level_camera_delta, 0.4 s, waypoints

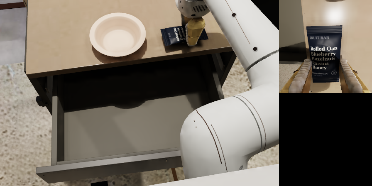R 138 658 561, -1 100 0, -16 0 99, 56. Camera 690, 0 88 48, 100 0 0

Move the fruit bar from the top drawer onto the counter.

R500521505500500499534
